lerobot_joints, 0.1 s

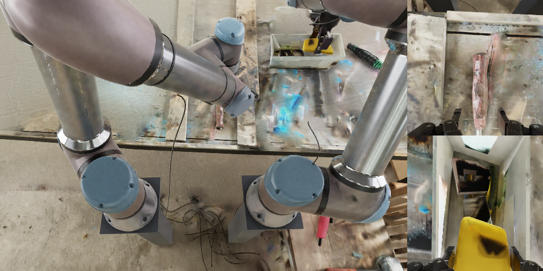R joints -102 -124 -93 -53 91 80, 610 -465 69, 0 0 -100, 100 -1 0, 74. L joints 35 -77 129 -141 -90 -52, 359 -76 57, 0 0 -100, 4 100 0, 51. Camera -178 12 840, 45 -3 -89, -3 -100 2
{"right_j1.pos": -101.5, "right_j2.pos": -123.7, "right_j3.pos": -93.1, "right_j4.pos": -53.3, "right_j5.pos": 90.6, "right_j6.pos": 80.0, "right_grip.pos": 84, "left_j1.pos": 34.9, "left_j2.pos": -77.0, "left_j3.pos": 128.6, "left_j4.pos": -141.0, "left_j5.pos": -90.3, "left_j6.pos": -52.0, "left_grip.pos": 58}

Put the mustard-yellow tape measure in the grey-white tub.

{"right_j1.pos": -101.6, "right_j2.pos": -125.3, "right_j3.pos": -93.9, "right_j4.pos": -51.0, "right_j5.pos": 90.5, "right_j6.pos": 79.9, "right_grip.pos": 44, "left_j1.pos": 34.9, "left_j2.pos": -71.8, "left_j3.pos": 130.2, "left_j4.pos": -147.6, "left_j5.pos": -90.3, "left_j6.pos": -52.1, "left_grip.pos": 58}
